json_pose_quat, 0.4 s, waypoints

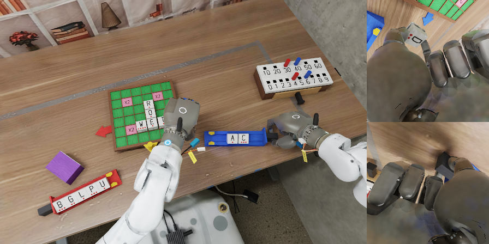R 368 -374 21, 1 0 -100, -93 36 -1, 16, tips -58 -150 228, -57 -175 229, -30 -138 133, -6 -138 135, 8 -150 123. L 484 -128 102, 32 -8 -94, 90 -27 33, 29, tips -64 146 220, -66 187 222, -35 150 122, -17 156 123, 5 158 114. Camera 173 11 783, 41 -15 -90, -35 -94 0
{"right": {"position": [0.368, -0.374, 0.021], "rotation": [0.005, -0.567, 0.824, 0.000], "gripper": 0.016, "thumb": [-0.058, -0.150, 0.228], "index": [-0.057, -0.175, 0.229], "middle": [-0.030, -0.138, 0.133], "ring": [-0.006, -0.138, 0.135], "little": [0.008, -0.150, 0.123]}, "left": {"position": [0.484, -0.128, 0.102], "rotation": [0.132, 0.790, 0.589, 0.107], "gripper": 0.029, "thumb": [-0.064, 0.146, 0.220], "index": [-0.066, 0.187, 0.222], "middle": [-0.035, 0.150, 0.122], "ring": [-0.017, 0.156, 0.123], "little": [0.005, 0.158, 0.114]}}

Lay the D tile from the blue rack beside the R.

{"right": {"rotation": [0.005, -0.566, 0.824, -0.001], "gripper": 0.011}, "left": {"position": [0.538, -0.097, 0.115], "rotation": [0.041, 0.777, 0.625, 0.064], "gripper": 0.022, "index": [-0.066, 0.188, 0.222]}}
